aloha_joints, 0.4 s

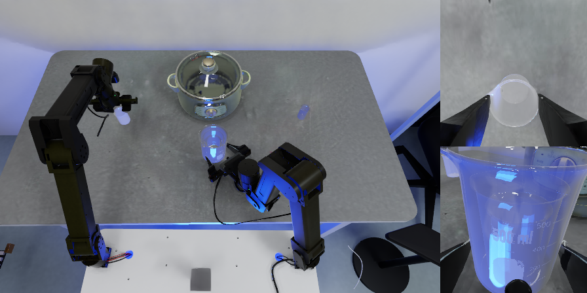R joints 38 116 26 78 0 -2, 340 -43 42, 77 60 -23, 61 -79 0, 86. L joints 4 129 113 -60 0 0, 496 322 67, 23 1 -97, 4 -100 -1, 47. Camera -90 -47 859, 48 -1 -87, 1 -100 1
[0.077, 2.246, 1.979, -1.048, 0.002, -0.003, 0.54, 0.666, 2.022, 0.449, 1.369, -0.003, -0.027, 0.97]

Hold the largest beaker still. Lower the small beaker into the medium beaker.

[-0.004, 2.131, 1.977, -1.140, 0.001, 0.005, 0.42, 0.666, 2.022, 0.449, 1.369, -0.002, -0.027, 0.88]
